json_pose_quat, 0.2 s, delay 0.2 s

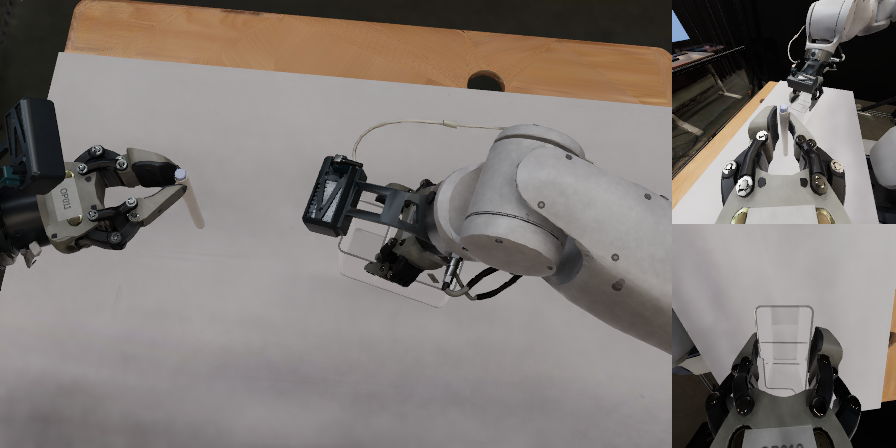R 412 -15 118, 11 41 -91, 97 -24 1, 65. L 404 178 262, 36 -93 -4, -93 -36 -1, 12. Camera 168 13 921, 30 3 -95, 10 -100 0
{"right": {"position": [0.412, -0.015, 0.118], "rotation": [0.130, -0.769, -0.602, -0.171], "gripper": 0.065}, "left": {"position": [0.404, 0.178, 0.262], "rotation": [0.390, 0.594, -0.411, 0.571], "gripper": 0.012}}

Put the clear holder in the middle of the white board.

{"right": {"position": [0.386, 0.022, 0.114], "rotation": [0.133, -0.766, -0.606, -0.171], "gripper": 0.025}, "left": {"position": [0.406, 0.173, 0.266], "rotation": [0.403, 0.581, -0.405, 0.579], "gripper": 0.000}}
